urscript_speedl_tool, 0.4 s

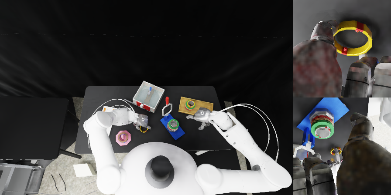R 323 1057 337, 0 100 1, 66 0 -75, 85, tips -53 -54 197, -50 -152 196, -18 -80 94, 2 -80 88, 23 -81 82. L -34 1275 366, 0 100 0, 100 0 8, 61, tips -47 67 197, -47 140 198, -17 77 97, 3 78 91, 24 78 85. Camera 1295, -1 90 45, 100 1 0

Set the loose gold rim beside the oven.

speedl(in_tool([0.000, 0.000, 0.000, 0.00, 0.00, 0.00]), a=5) # right
rq_move(21) # right
set_thumb([0.000, 0.000, 0.000]) # right
set_index([0.000, 0.000, 0.000]) # right
set_middle([0.000, 0.000, 0.000]) # right
set_ring([0.000, 0.000, 0.000]) # right
set_little([0.000, 0.000, 0.000]) # right
speedl(in_tool([0.000, 0.001, 0.006, -0.01, -0.01, 0.00]), a=5) # left
rq_move(75) # left
set_thumb([-0.002, -0.004, 0.000]) # left
set_index([0.000, 0.000, 0.000]) # left
set_middle([0.000, 0.000, 0.000]) # left
set_ring([0.000, 0.000, 0.000]) # left
set_little([0.000, 0.000, 0.000]) # left
